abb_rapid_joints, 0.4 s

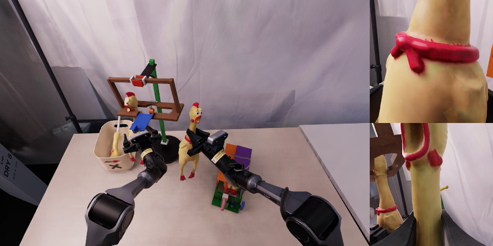R joints 32 104 -64 -9 -47 22, 433 17 343, 75 63 19, 66 -71 -24, 20. L joints -26 113 -66 -64 -58 43, 509 252 261, 89 45 -3, 45 -89 -1, 99. Camera -63 51 894, 70 -1 -71, -3 -100 -2
T_ROB_R: MoveAbsJ [32.3,103.8,-63.5,-9.1,-46.9,22.3], vmax, fine, tool0;
T_ROB_R: g_MoveTo 19.8;
T_ROB_L: MoveAbsJ [-26.4,113.4,-66.3,-63.8,-58.3,43.3], vmax, fine, tool0;
T_ROB_L: g_MoveTo 98.7;

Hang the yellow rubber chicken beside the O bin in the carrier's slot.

T_ROB_R: g_MoveTo 0.0;
T_ROB_L: MoveAbsJ [-30.9,109.9,-60.9,-66.5,-61.9,42.9], vmax, fine, tool0;
T_ROB_L: g_MoveTo 99.4;
